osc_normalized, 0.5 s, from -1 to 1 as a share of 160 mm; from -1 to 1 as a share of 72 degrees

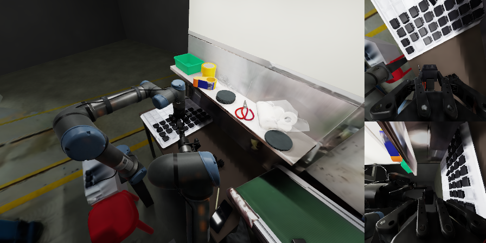R 407 240 256, 39 92 0, 0 0 -100, 25. L 414 257 271, 2 -1 -100, 91 -41 2, 43. Camera 74 -312 972, 37 59 -71, 85 -53 0

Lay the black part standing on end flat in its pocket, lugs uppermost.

[-0.033, -0.077, -0.002, 0.000, 0.000, 0.000, 0.08, 0.000, 0.000, 0.000, 0.000, 0.000, 0.000, 0.93]
